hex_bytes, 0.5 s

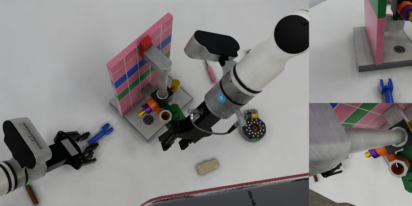R 43 705 185, -48 83 -27, 83 53 17, 36. L -150 809 215, 58 65 49, 64 0 -77, 25. Camera 831, 0 93 36, 100 0 0

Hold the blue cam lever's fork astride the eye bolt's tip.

8008008008008008006607FE8068408008008009B0
